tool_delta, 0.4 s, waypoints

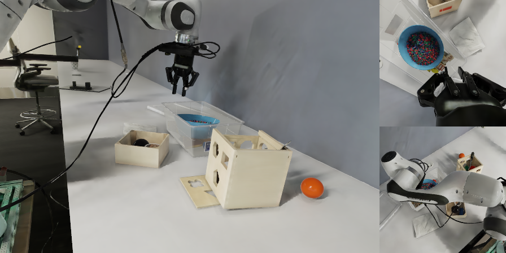R -32 194 1029, -10 99 -3, -90 -8 42, 38. Camera 356, 2 31 95, 100 -5 0

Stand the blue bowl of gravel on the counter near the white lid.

R587365488477492560501
